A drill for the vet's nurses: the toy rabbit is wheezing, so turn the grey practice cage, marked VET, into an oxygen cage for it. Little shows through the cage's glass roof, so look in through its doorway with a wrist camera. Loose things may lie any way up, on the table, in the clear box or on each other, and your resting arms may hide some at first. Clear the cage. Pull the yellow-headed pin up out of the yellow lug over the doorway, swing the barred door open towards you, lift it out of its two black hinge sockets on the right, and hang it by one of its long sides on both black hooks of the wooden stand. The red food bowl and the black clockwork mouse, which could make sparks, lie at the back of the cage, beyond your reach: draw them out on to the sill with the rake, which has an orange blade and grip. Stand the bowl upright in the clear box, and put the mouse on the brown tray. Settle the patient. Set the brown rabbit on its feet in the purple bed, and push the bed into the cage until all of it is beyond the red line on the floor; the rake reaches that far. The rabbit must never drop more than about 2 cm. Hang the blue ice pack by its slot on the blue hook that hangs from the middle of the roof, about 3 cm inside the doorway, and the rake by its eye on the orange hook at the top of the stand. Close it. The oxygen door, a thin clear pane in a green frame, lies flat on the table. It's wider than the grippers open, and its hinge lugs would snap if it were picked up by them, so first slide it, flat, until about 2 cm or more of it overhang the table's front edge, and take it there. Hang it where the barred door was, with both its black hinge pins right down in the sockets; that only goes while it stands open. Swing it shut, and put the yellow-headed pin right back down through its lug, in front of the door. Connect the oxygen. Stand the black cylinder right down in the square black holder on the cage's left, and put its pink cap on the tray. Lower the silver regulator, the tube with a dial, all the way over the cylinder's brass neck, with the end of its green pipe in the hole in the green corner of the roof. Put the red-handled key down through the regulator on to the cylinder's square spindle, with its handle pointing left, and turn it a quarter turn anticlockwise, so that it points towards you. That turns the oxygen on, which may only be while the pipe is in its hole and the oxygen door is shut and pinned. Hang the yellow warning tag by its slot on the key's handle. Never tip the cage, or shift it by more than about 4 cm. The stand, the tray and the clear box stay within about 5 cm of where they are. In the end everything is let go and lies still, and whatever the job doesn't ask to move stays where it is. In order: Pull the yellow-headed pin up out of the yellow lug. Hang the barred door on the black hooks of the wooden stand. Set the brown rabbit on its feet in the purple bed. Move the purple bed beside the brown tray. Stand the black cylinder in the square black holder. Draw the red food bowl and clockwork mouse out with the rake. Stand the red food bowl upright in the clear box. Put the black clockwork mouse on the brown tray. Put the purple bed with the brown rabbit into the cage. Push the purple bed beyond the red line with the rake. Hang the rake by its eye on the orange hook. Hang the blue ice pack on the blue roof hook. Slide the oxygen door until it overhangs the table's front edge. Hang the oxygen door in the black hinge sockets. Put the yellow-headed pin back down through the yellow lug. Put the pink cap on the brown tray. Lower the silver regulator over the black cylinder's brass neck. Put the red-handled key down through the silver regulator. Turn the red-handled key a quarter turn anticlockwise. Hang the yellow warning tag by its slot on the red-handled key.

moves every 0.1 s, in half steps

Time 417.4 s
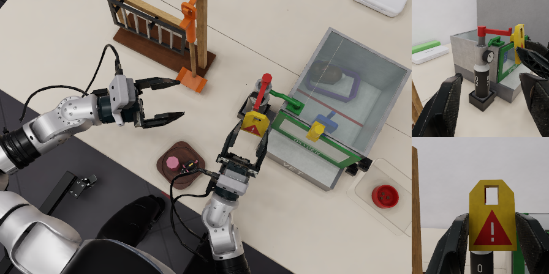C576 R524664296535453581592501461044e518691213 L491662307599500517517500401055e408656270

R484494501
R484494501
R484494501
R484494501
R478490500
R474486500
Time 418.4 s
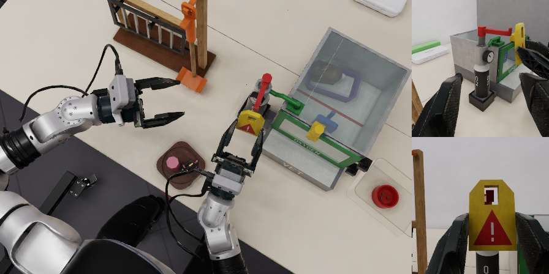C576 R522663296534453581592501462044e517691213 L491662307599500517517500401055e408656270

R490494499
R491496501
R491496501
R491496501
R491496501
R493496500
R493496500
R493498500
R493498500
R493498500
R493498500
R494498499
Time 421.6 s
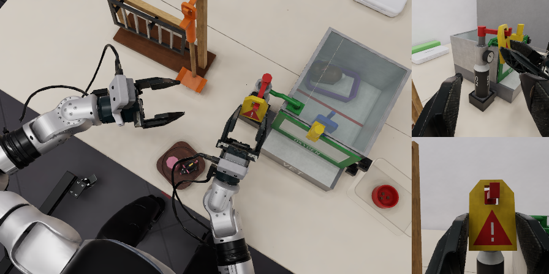C576 R524665303533452581593500463044e518689220 L491662307599500517517500401055e408656270

R506504501
R506500501
R506500501
R504498499
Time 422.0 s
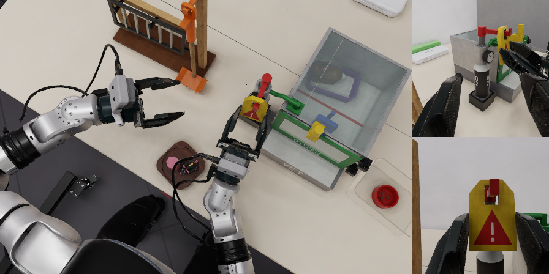C576 R524665303533452581593500463044e518689220 L491662307599500517517500401055e408656270

R504498499
R504498499
R504500499
R506500501
R506500501
R506500501
R504498499
R504498499
R504498499
R504498499
R504498499
R504498499
R504500499
R504500499
R504500499
R506500501
R506500501
R504500499
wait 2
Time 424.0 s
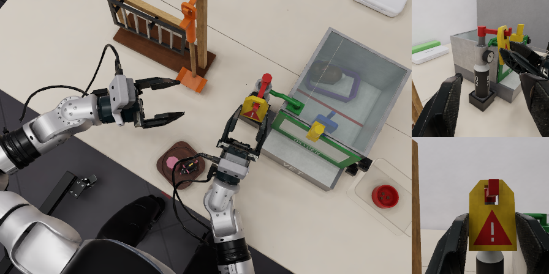C576 R524665303533452581593501463044e518689220 L491662307599500517517500401055e408656270

R503498501501502502514
R503498501501502502513
R503500501500500500511
hold
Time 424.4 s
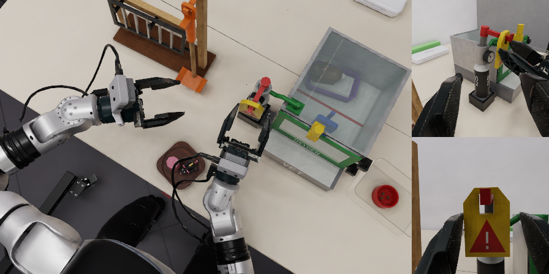C576 R524665303533452581593501463055e517689220 L491662307599500517517500401055e408656270

hold
hold
hold
hold
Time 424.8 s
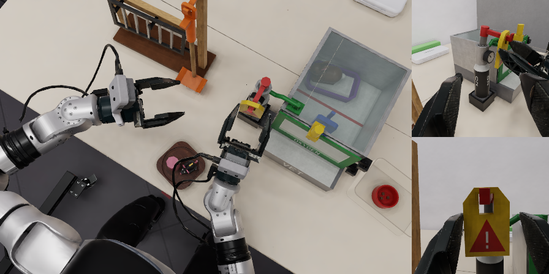C576 R524665303533452581593501463055e518689220 L491662307599500517517500401055e408656270

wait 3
R493506493
R486512483
R480518463
R478514452
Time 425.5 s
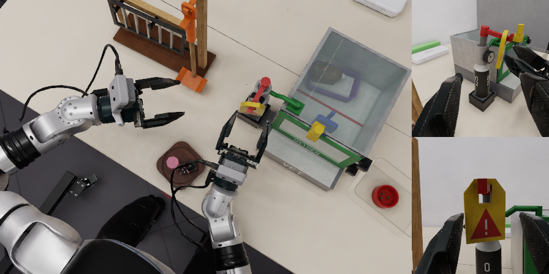C576 R523668299534453582593501462055e517690217 L491662307599500517517500401055e408656270

R483508459
R484500465
R488500467
R491502468
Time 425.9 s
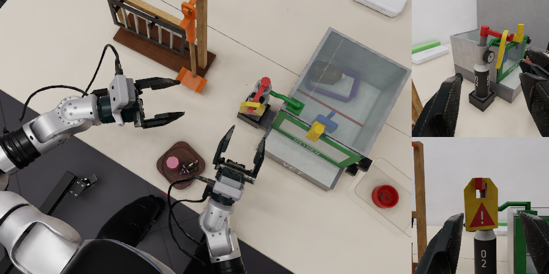C576 R522669293534453581593501462055e517692211 L491662307599500517517500401055e408656270

R492500474
R493500478
R494500480500500500500
R494502480
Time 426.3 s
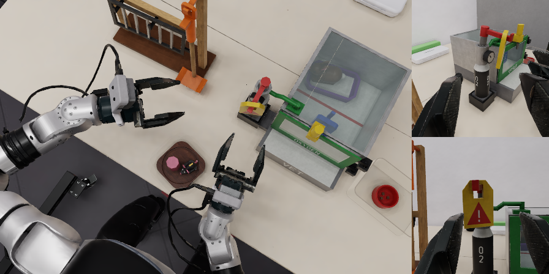C576 R522669290534452581593501462055e517692207 L491662307599500517517500401055e408656270

R494502480
R494504483
R493502490
R494502494
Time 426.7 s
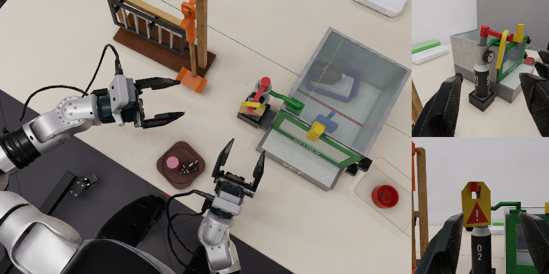C576 R521669288534452581593501462055e517692205 L491662307599500517517500401055e408656270

R493504497
R493504497
R495504496
R496504498
R496504498
R496504498
R496504498
R494504499
R494504499
R496504498
R496504498
R496504498
R494504499
R494504499
R496504498
R496502498
R496502498
R496502498
R496504498
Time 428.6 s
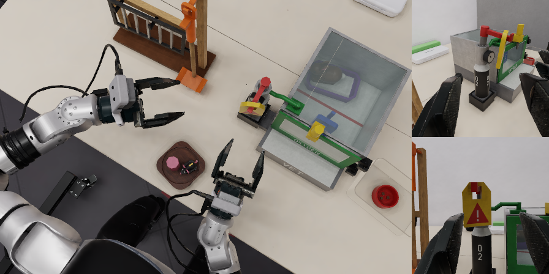C576 R521669287533452581593501463055e517692205 L491662307599500517517500401055e408656270

R496504498
hold
hold
hold
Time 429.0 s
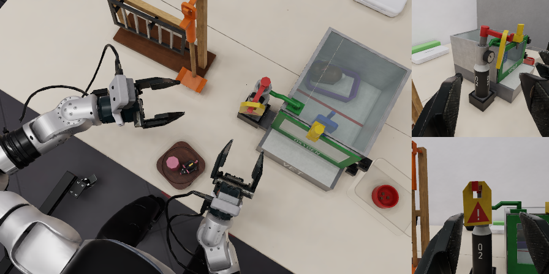C576 R521669287533452581593501463055e516692205 L491662307599500517517500401055e408656270

hold
hold
hold
hold
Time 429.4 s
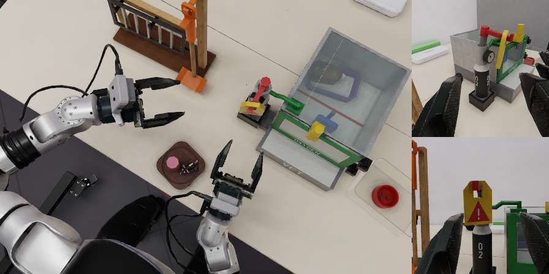C576 R521669287533452581593501463055e516692204 L491662307599500517517500401055e408656270

hold
hold
hold
hold
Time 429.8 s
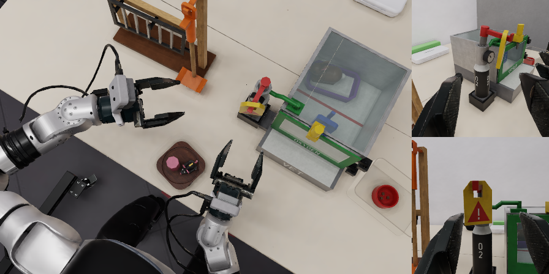C576 R521669287533452581593501463055e516692204 L491662307599500517517500401055e408656270

done
